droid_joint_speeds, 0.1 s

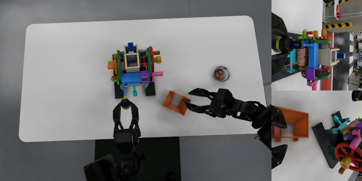R joints -11 -80 41 -114 -44 13 28, 376 -234 77, 31 64 -70, 90 -44 -1, 38. L joints 12 22 -49 -138 26 33 69, 351 38 152, 90 5 -44, 6 -100 1, 36. Camera 284 -8 867, 17 1 -99, -3 -100 -1

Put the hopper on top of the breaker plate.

[-0.11, 0.25, 0.02, 0.02, 0.18, 0.30, -0.01, 0.72, -0.05, -0.04, 0.08, 0.06, 0.05, 0.02, -0.07, 0.75]
